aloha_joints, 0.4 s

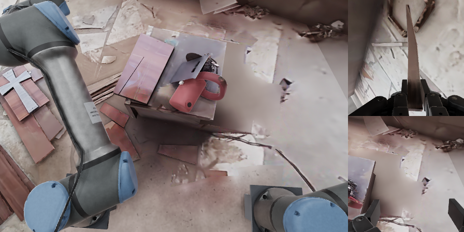R joints -71 -53 -111 -77 82 14, 373 -358 639, 50 2 -86, 3 -100 -1, 87. L joints -63 -163 -50 -9 112 90, 894 726 196, 45 64 -62, -60 -30 -74, 19. Camera 74 -4 959, 29 5 -96, 6 -100 -4
[-1.097, -2.844, -0.866, -0.160, 1.946, 1.572, 0.21, -1.246, -0.923, -1.939, -1.336, 1.433, 0.246, 0.99]

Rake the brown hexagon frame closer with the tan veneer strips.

[-1.109, -2.864, -0.892, -0.118, 1.955, 1.567, 0.00, -1.246, -0.923, -1.939, -1.336, 1.433, 0.246, 1.00]
